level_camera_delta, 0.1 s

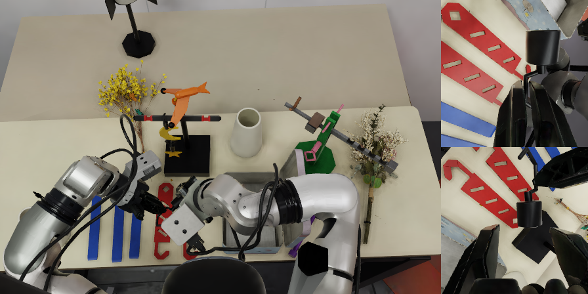R -68 707 244, -40 89 23, -65 -45 61, 43. L -124 742 245, 63 77 -12, 51 -52 -68, 4. Camera 864, 0 89 46, 100 1 0

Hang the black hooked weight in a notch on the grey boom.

R496494502503500502499 L500500500500500500496
